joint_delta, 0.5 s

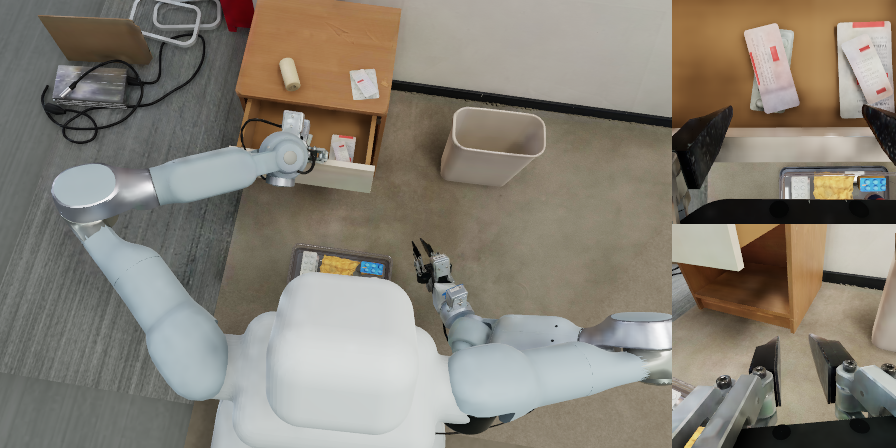R joints -1 19 -105 121 49 32 45, 362 -185 303, 84 37 -40, 40 -92 0, 23. L joints -30 -44 74 -108 -142 20 -64, 541 135 414, 46 -3 -89, -5 -100 0, 90. Camera -5 9 1549, 30 2 -95, 10 -100 1

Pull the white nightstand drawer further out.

R500500500500500500500499 L501500501500498502501501
